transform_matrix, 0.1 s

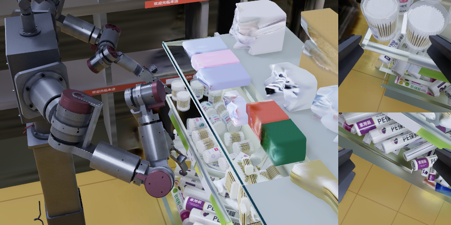R 354 -373 133, 41 1 -91, 46 -87 19, 82. L 455 140 108, 67 22 -71, 30 -95 0, 70. Camera -2 -1525 1283, 22 76 -61, 96 -28 0
right matrix: 0.789 0.458 0.410 0.354 0.497 -0.867 0.013 -0.373 0.361 0.194 -0.912 0.133; gripper: 0.082
left matrix: 0.680 0.303 0.667 0.455 0.213 -0.953 0.215 0.140 0.701 -0.005 -0.713 0.108; gripper: 0.070

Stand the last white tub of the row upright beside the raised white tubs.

right matrix: 0.789 0.401 0.466 0.374 0.435 -0.900 0.037 -0.307 0.434 0.173 -0.884 0.134; gripper: 0.076
left matrix: 0.678 0.313 0.665 0.443 0.214 -0.950 0.228 0.211 0.703 -0.013 -0.711 0.114; gripper: 0.071
